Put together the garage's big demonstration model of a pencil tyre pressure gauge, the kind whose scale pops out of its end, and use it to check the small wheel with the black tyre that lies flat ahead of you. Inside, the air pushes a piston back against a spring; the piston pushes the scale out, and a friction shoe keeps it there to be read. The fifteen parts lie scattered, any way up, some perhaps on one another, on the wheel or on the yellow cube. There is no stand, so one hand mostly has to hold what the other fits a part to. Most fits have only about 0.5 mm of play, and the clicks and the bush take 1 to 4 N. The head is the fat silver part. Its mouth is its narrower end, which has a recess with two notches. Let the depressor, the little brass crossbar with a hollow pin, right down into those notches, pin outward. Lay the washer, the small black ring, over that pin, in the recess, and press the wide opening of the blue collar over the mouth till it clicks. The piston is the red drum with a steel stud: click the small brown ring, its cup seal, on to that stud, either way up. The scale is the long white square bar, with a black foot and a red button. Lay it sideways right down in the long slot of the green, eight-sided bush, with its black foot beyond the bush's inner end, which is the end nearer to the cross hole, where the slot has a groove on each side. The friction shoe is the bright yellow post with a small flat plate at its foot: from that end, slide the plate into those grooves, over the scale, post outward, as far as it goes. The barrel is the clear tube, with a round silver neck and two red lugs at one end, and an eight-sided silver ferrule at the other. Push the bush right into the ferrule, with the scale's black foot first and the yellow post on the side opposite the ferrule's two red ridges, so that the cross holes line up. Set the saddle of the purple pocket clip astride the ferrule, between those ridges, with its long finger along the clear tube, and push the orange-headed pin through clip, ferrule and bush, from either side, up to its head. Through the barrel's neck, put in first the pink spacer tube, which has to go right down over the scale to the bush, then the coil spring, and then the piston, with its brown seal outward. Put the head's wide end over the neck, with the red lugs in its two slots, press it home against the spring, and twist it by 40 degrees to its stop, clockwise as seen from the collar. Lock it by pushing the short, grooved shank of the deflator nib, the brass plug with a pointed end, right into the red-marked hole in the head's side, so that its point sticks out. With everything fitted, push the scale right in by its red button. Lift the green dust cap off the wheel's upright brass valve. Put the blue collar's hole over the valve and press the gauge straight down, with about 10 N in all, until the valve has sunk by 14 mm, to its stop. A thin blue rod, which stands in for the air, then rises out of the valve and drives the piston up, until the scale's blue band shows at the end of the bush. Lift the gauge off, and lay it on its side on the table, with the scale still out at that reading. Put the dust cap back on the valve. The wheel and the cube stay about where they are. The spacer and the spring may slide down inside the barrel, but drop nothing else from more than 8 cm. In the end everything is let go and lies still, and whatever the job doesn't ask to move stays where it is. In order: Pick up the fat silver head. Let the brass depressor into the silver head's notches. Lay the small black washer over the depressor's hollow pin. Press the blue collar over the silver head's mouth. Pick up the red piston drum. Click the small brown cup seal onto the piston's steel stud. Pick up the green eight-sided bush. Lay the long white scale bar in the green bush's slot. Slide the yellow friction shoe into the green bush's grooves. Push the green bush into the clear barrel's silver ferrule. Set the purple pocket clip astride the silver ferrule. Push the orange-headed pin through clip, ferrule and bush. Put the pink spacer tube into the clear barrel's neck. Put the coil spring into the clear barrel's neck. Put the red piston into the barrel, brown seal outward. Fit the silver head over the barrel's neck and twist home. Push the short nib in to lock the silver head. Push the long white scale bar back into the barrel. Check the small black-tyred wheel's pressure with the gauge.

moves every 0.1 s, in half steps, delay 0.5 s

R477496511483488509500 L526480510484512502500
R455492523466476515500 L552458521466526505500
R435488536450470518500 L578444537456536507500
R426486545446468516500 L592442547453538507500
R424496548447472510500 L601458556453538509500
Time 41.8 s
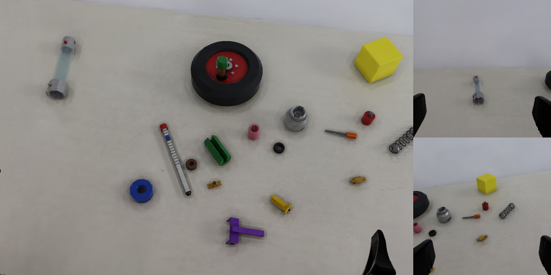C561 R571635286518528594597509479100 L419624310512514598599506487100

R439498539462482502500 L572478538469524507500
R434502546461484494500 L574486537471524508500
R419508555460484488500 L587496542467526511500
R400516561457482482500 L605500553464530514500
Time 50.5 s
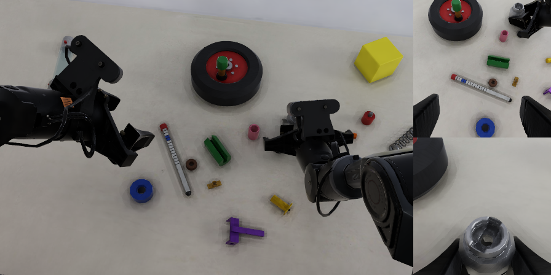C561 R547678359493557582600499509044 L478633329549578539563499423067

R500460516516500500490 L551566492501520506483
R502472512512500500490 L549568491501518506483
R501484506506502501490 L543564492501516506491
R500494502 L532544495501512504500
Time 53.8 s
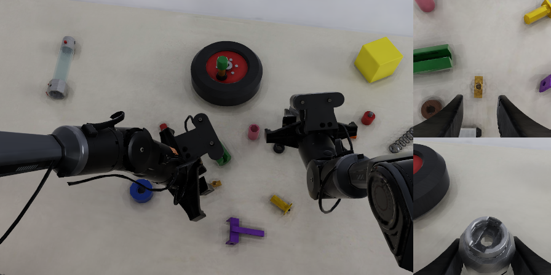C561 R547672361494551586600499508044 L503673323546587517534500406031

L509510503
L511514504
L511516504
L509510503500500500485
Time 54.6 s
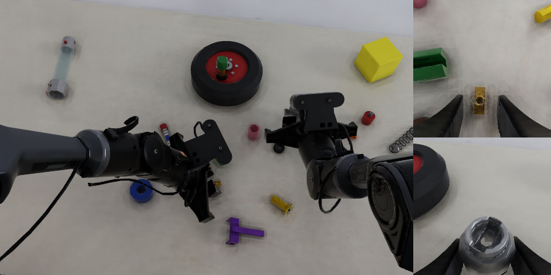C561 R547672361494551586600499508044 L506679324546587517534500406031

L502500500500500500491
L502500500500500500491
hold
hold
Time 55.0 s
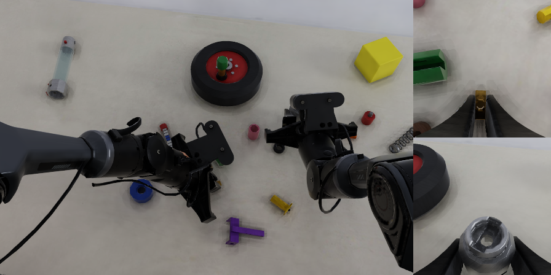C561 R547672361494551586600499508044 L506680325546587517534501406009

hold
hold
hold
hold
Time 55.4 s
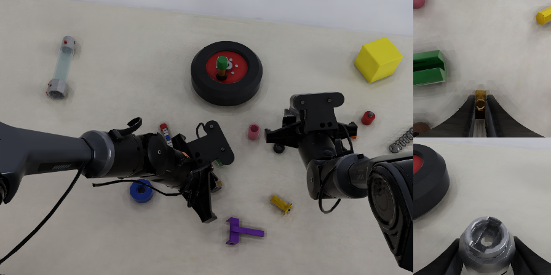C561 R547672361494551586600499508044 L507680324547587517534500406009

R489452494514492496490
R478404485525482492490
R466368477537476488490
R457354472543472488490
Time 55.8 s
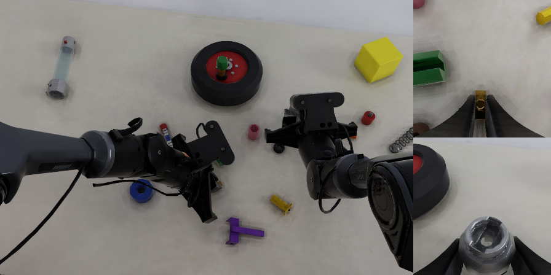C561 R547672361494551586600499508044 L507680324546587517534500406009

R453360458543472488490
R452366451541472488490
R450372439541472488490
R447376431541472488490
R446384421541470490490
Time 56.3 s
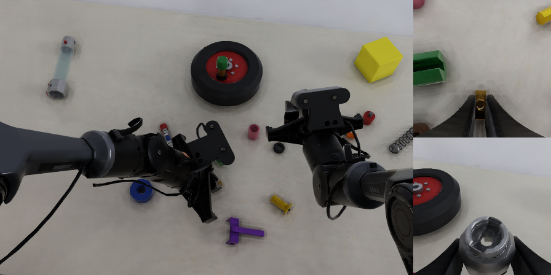C561 R545658358489541591599495514044 L507680324546587517534500406009

R443390414539468490490
R439402404539466492490
R436410396537464492490
R433424389535460493490 L503464506504502497491
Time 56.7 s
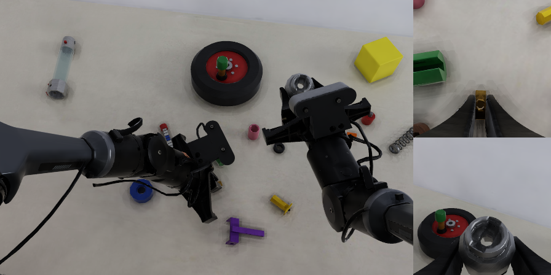C561 R537633349476518595595483527044 L507680324546587517534500406009

R430436383531458493490 L506426513506502497492
R423456378527454492490 L523390529517508489492
R421472374521450491490 L537370545528514484492
R417494375514446488490 L540362549536518481491
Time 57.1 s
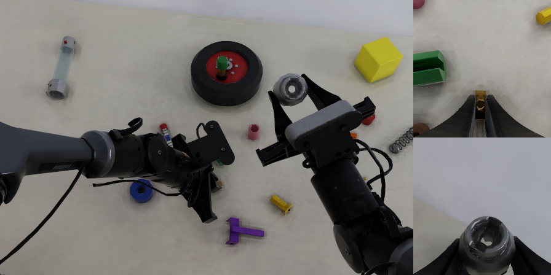C561 R528616334460499592588473538044 L507680324546587517534500406009

R413512376510442484490 L537358547538520482492
R408536384501440480490 L523352535536524484492
R407552391496438474490 L510348525537526488492
R404576413485440468490 L484354498532530495492
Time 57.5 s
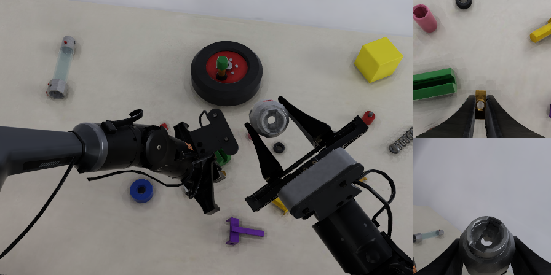C561 R517607314439487578576461553044 L510667328551583522531507405009

R405596435476442463490 L466360475529532502492
R409614473468452462490 L439386442520536513492
R413626503462462463490 L421410421515538522491
R423634526458476466490 L403442407511540531492
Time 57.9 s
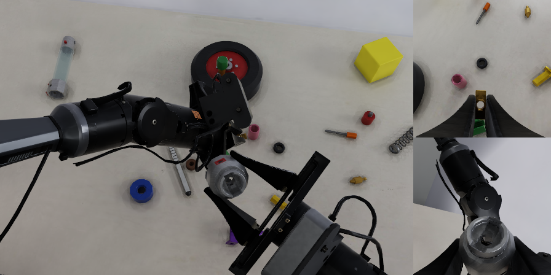C561 R504610297419491557554453570044 L517648334561573530522521405009

R431632539457484468490 L392468399510540537492
R442636545457492472490 L380488399508540543492
R448640546460496474490 L376498401511542547492
R463618536466500479490 L377514405509548547492
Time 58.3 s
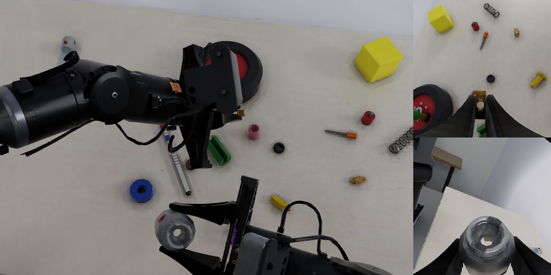C561 R489624287405511529521456587044 L512626330566569529504536407009

R474594526475502483490 L379528405507552547492
R486556514484502490490 L410572414488548540492
R493532507493500493490 L438606426471538533492
R497518505 L472628446455516521492
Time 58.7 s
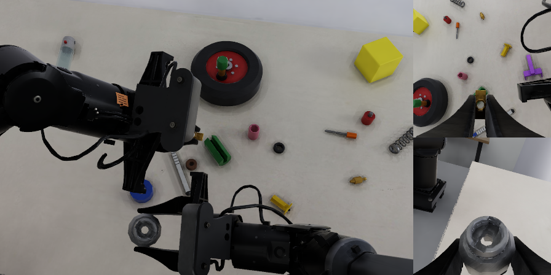C561 R478644293406531515507475597044 L496618315558579521477540411009

R499512504 L492636459445496512492
R499512504 L500610474455488507492
R501514504 L502582488470488502492
R500512502 L501544496486492500492
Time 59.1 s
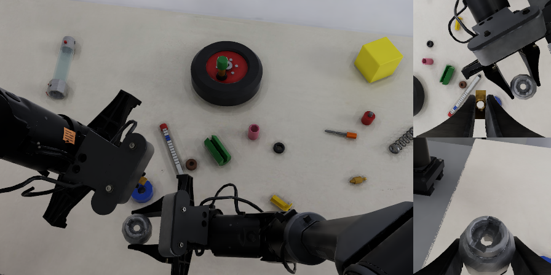C561 R474657296409540510506487599044 L478626300540591506443530424009

R500508500 L499522496494496499492
L497508494
L497506494
L495506493494498499492
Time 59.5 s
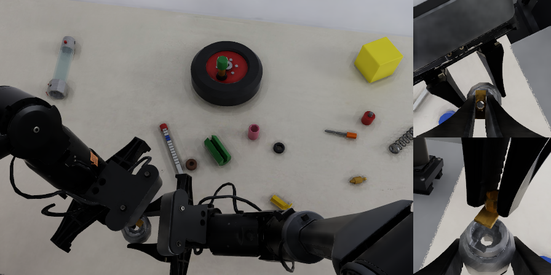C561 R473658297409540511506487599044 L477645295534593484444507418009

L495506493
L497504494
L497502496
L497502496
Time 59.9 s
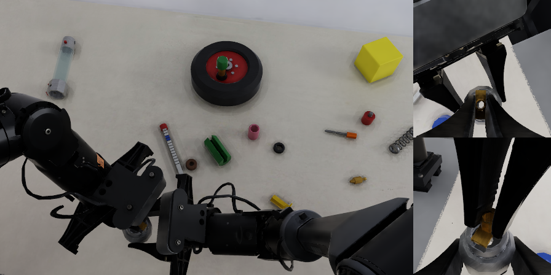C561 R474659297410541511506488599044 L478646295534593484445506417009

hold
hold
hold
hold
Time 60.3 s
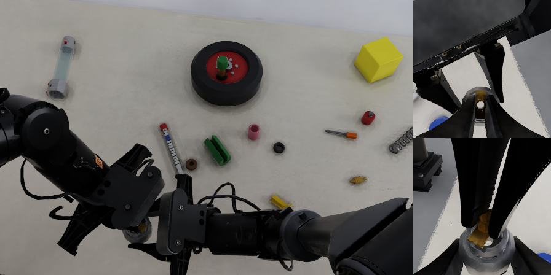C561 R474659297410541510506488599044 L477647295535592483445505416009

L498506502
L496510503
L494514503
L496510503
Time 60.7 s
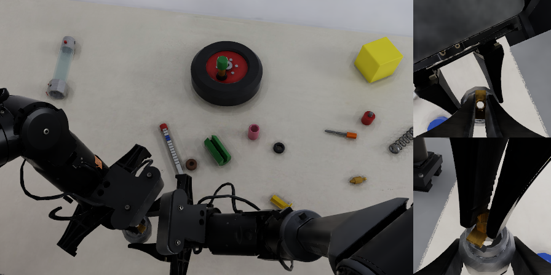C561 R474659297410541510506488599044 L477647295535592483446505416009

L501504504
L501502504
hold
hold
hold
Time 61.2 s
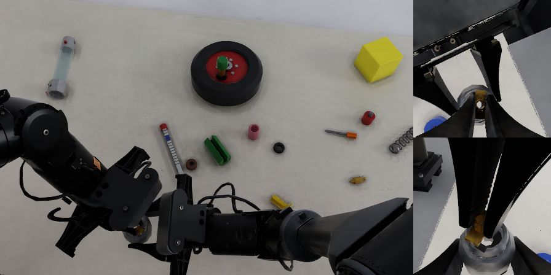C561 R474659297410541510506488599044 L476649294534592482445504416009

hold
hold
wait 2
L502498500
L504498501500500502491
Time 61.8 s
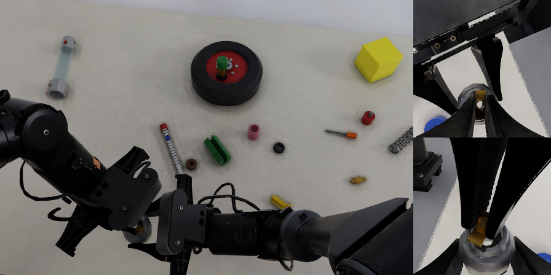C561 R474659297410541510506488599044 L476649295535592482445504416009

hold
L502498502
L503496504
L503494504
L503494504
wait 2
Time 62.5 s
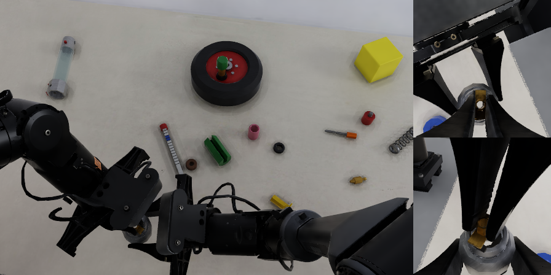C561 R474659297410541510506488599044 L476650295534592482446503416009

hold
hold
L499500496502500502491
L499500494
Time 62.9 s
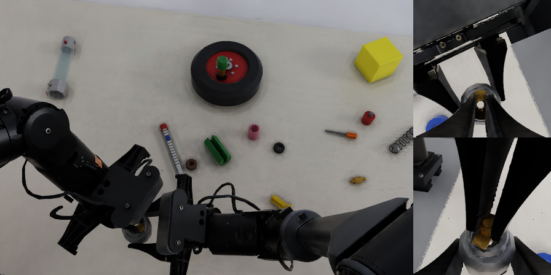C561 R474659297410541510506488599044 L477649296535592483446504416009

L499500496
L497500496
hold
hold
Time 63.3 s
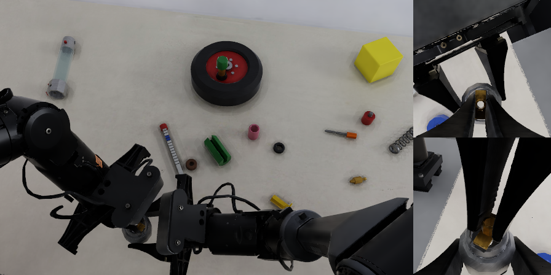C561 R474659297410541510506488599044 L477649296534592483446504416009

hold
hold
hold
hold
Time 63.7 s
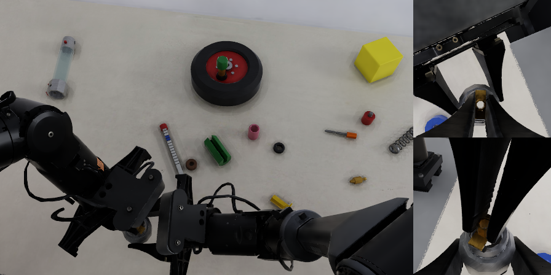C561 R474659297410541510506488599044 L477649295533593483446504416009

hold
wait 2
L500500502
L501502504
L501506504
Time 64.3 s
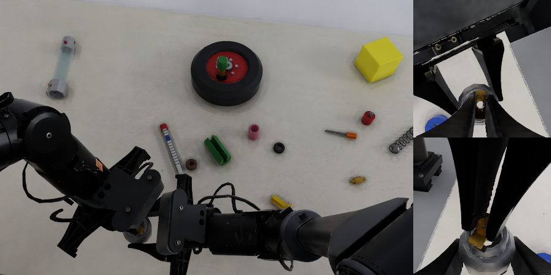C561 R474659297410541510506488599044 L476649295533593483446504416009

L499508504
L499510504
L498510502
L498508502
L500506502
L500506502
L500506502
L500504502
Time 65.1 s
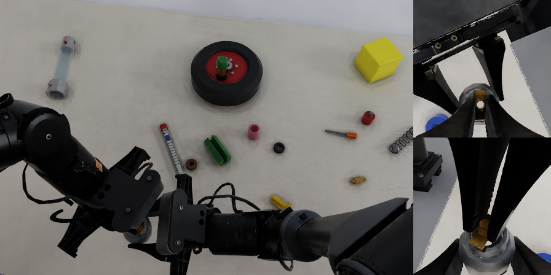C561 R474659297410541510506488599044 L476649295534593484446505416009

hold
hold
hold
hold
hold
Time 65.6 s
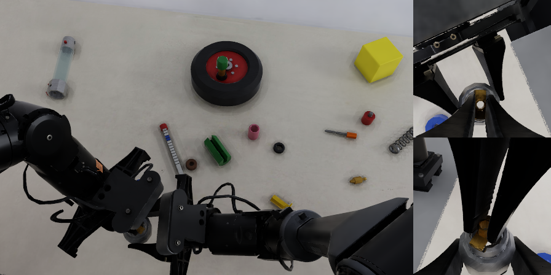C561 R474659297410541510505488599044 L476650295533593484445505416009

L502498500500500500514
L502498500500500500508
L502498500500500500505
L500500500
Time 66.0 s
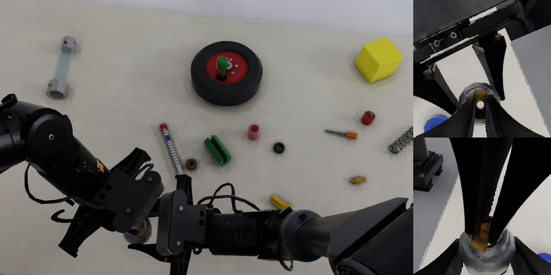C561 R473659297410541510505488599044 L476650295533593483445504416009

hold
hold
hold
L500498502
L500496502
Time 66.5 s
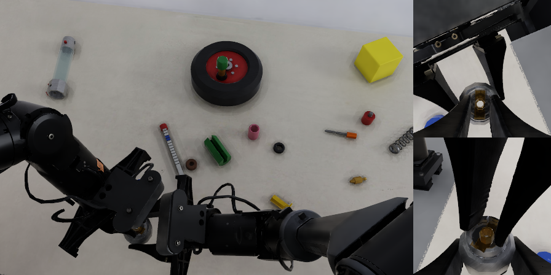C561 R474660297410542510506488599044 L476650295533593483446504416017

L489470508
L479444509
L479450507
L482468501
L488488498
L491494497
L491494497
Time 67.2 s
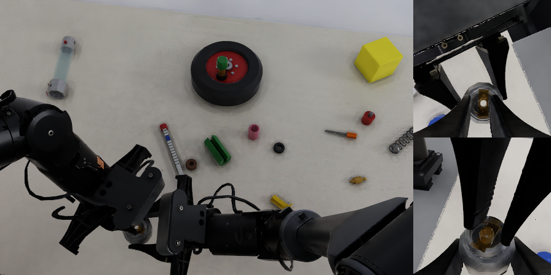C561 R474660297410542510506488599044 L476647297534593483446505416017

L491494497
L494496499
L496498499
hold
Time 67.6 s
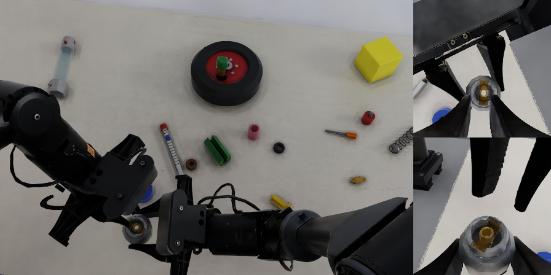C561 R474660297410542510506488599044 L475644297534593483446504416017

hold
hold
hold
R500528490497498492490 L513500534503476506500
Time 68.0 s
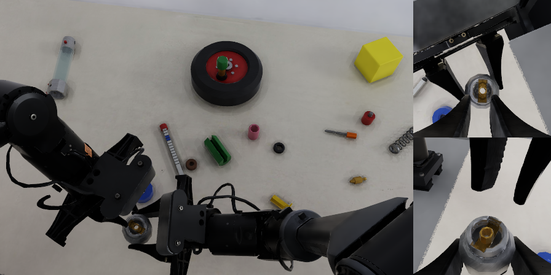C561 R474659297410542510506488599044 L474643297533593483445505416017

R501556480493496483490 L524500567508454511500
R503564477493494481490 L551494596511436506506
R505562481495496481490 L571492607512432500506
R507542491498498486490 L591490606513430492508
R506526497500498490490 L600492602512430488505
R506518501501500494490 L610502597510430482506
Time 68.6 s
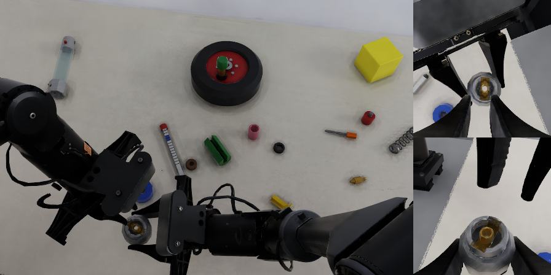C561 R473661296410543508504489599044 L475642301532594487454504411017

R506516501501500494490 L615510594507430481500
R506516499501500494490 L620526587503432479506
R506516499501500494490 L621540581503434479500
R504514499 L620560569501438480507
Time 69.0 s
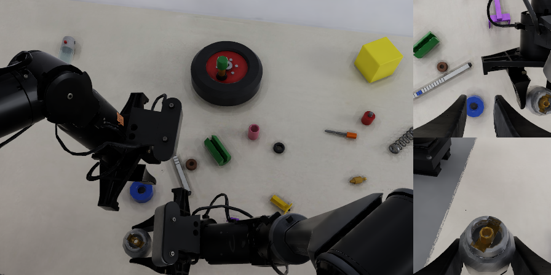C561 R473667293413548505502492600044 L486641317533594506492510401027

R504510501 L618574559499440480505
R502506502 L614586544497444482506
L612594532497446482500
L615592511497450480500
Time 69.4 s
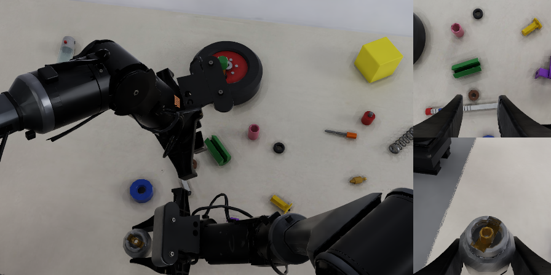C561 R473667293413549505501491600044 L502643330535591520527511404033

L619590496497452478500
L586558491499468482500
L549528493500486488500
L524504498503498493500
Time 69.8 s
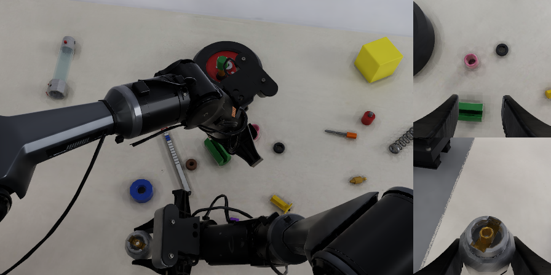C561 R474669293414551505501491600044 L521658340532589532562506422041

L519496503503502493500
L516498502503502495500
L514500500
L510500500
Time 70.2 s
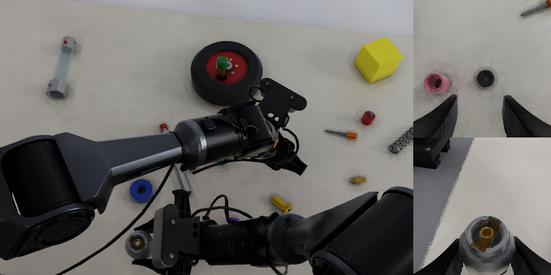C561 R474669293414551505501491600044 L533671339530588537578500437041

L506502501
L504502499
L504500499
hold
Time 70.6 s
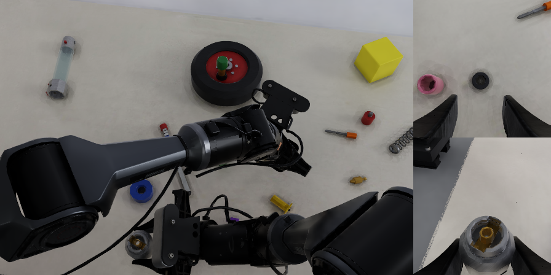C561 R474669293414551506501491600044 L534670340531587538578499438041

hold
hold
hold
hold
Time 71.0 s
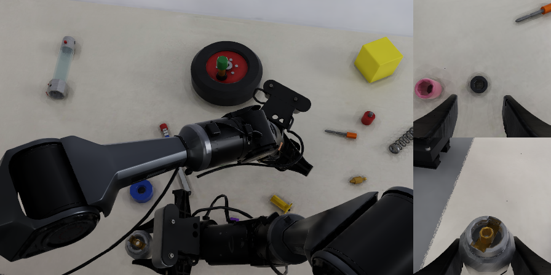C561 R474669293414551506501491600044 L535670340532586539578499437041

L500506500
L503512504
L503516506
L503518508
L503516510
L506514511
L504514514
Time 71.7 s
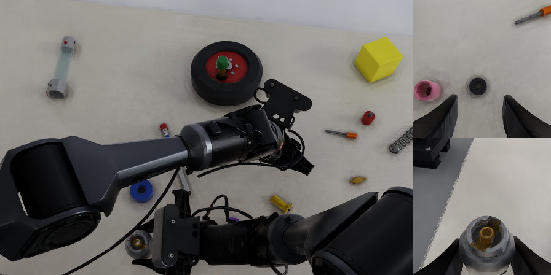C561 R474669293414551506501491600044 L536670340533586539578499437041

L504514514
L504514514
L506514513
L504514514
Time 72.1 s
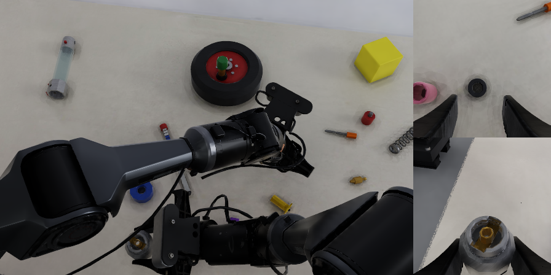C561 R474669293414551506501491600044 L537673341532587538578499437041

L504514516
L502508514
L502508514
L502510512
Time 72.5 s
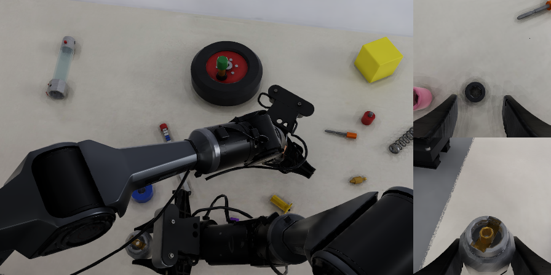C561 R474669293414551506501491600044 L538676341532587538577500437041

L502514512
L502514512
L501512510
L501510510
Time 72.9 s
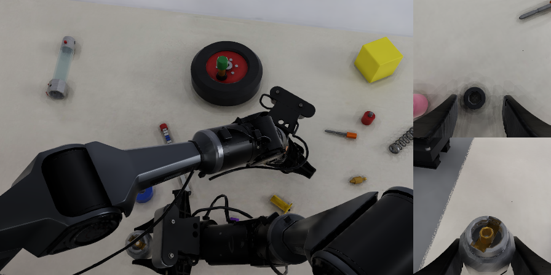C561 R474669293414551506501491600044 L538678342532587539577500436041

L501510510
L500512510
L497516509
L495520507
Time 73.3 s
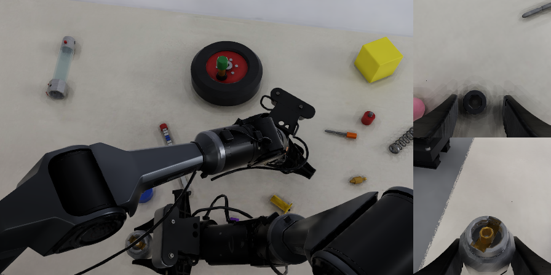C561 R474669293414551506501491600044 L539680343531587538577500436041

L500500500500500500500
L500500500
hold
L495502505
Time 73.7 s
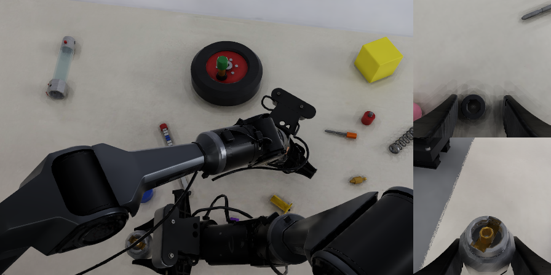C561 R474669293414551506501491600044 L540681344533586539577499436041

L494502503
L494502503
L491500505498498500460
L487498508498498500460
